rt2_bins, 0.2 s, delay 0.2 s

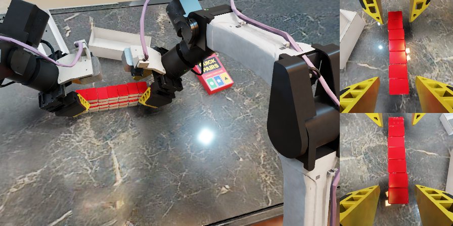R 400 -62 54, -9 61 -79, 99 15 0, 56. L 382 64 61, 11 -64 -76, -99 -14 -3, 55. Camera 3 15 693, 45 -18 -87, -9 -98 16

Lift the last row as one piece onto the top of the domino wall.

0 129 127 131 128 127 127 104 128 129 130 129 128 129 105
